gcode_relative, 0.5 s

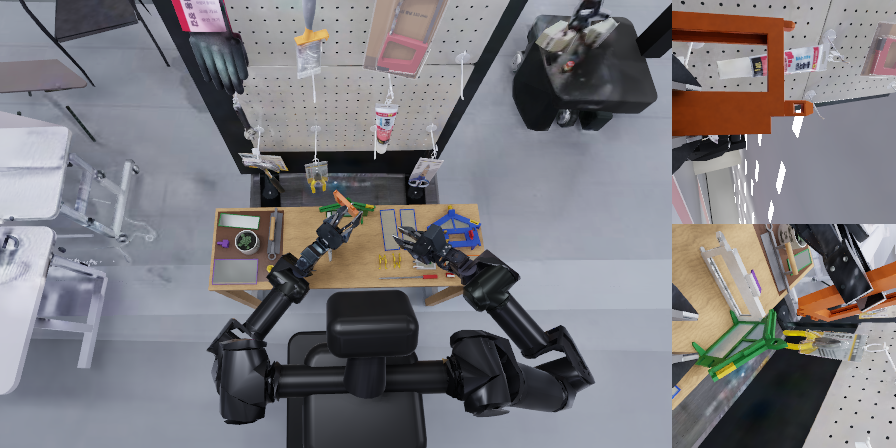R 380 -158 286, 56 66 -50, 78 -62 5, 25. L 428 -12 379, 58 -68 45, -70 -70 -15, 30. Camera 63 48 1354, 32 -1 -95, -3 -100 0

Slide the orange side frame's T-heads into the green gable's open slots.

T1 G91 G1 X9.5 Y54.2 Z7.0 A4.0 B-7.4 C9.1 S24.1
T2 G91 G1 X-1.7 Y3.6 Z-16.0 A-8.6 B7.7 C5.9 S0.0
